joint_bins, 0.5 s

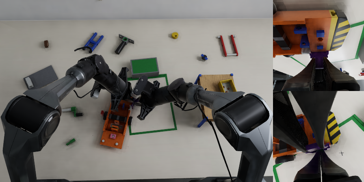R joints 29 119 -59 74 28 -99, 321 -8 23, 14 59 -79, 90 -41 -15, 0. L joints -25 123 -79 -41 54 -77, 325 18 65, -12 -50 -86, 97 -24 1, 17. Camera 3 3 850, 41 -1 -91, -2 -100 0

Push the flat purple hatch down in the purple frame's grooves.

124 126 133 130 129 122 0 127 127 128 128 128 127 0
